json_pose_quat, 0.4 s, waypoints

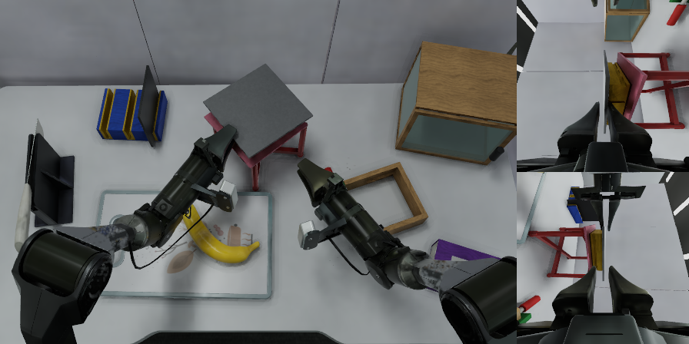R 379 -61 186, 80 59 -5, 4 3 100, 19. L 445 77 187, 83 -56 -1, -1 1 -100, 13. Camera 5 4 999, 41 2 -91, 2 -100 -2
{"right": {"position": [0.379, -0.061, 0.186], "rotation": [0.310, 0.326, 0.648, 0.615], "gripper": 0.019}, "left": {"position": [0.445, 0.077, 0.187], "rotation": [0.330, -0.330, 0.629, -0.622], "gripper": 0.013}}

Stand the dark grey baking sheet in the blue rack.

{"right": {"position": [0.380, -0.062, 0.186], "rotation": [0.309, 0.325, 0.648, 0.615], "gripper": 0.020}, "left": {"position": [0.447, 0.077, 0.186], "rotation": [0.329, -0.331, 0.630, -0.621], "gripper": 0.000}}
